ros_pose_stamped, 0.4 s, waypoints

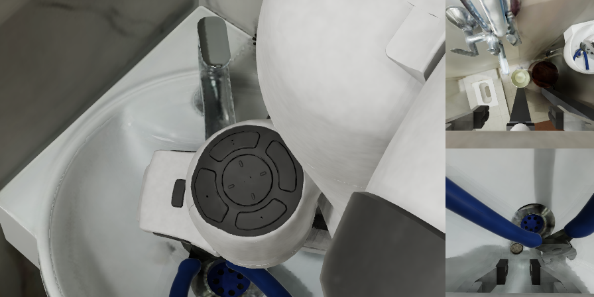R 519 -245 -57, 24 -30 -92, 78 63 0, 27. L 324 254 315, -1 2 -100, -3 -100 -2, 78. Camera 207 70 771, 40 -35 -85, -64 -77 1
right_pose: {position: {x: 0.5192, y: -0.2449, z: -0.0573}, orientation: {x: 0.423, y: 0.884, z: -0.085, w: 0.179}}
right_gripper: {position: 0.0271}
left_pose: {position: {x: 0.3241, y: 0.2539, z: 0.3149}, orientation: {x: -1.000, y: 0.016, z: 0.006, w: 0.009}}
left_gripper: {position: 0.0780}

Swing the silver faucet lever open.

right_pose: {position: {x: 0.4978, y: -0.2257, z: 0.0097}, orientation: {x: 0.542, y: 0.806, z: -0.061, w: 0.228}}
right_gripper: {position: 0.0128}
